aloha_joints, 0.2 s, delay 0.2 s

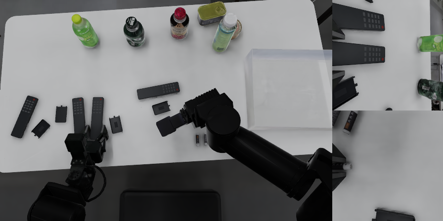R joints -47 -21 77 -72 32 26 70, 445 -82 16, 1 0 -100, 89 45 0, 16. L joints 19 21 -11 -101 24 20 15, 405 257 18, 81 0 -59, 0 -100 0, 49. Camera 304 1 853, 20 2 -98, 1 -100 -2
[0.327, 0.364, -0.197, -1.766, 0.425, 0.345, 0.257, 0.46, -0.812, -0.363, 1.347, -1.262, 0.554, 0.460, 1.224, 0.15]

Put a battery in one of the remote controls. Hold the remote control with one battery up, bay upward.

[0.326, 0.365, -0.198, -1.765, 0.426, 0.345, 0.257, 0.42, -0.810, -0.361, 1.348, -1.262, 0.557, 0.465, 1.225, 0.11]
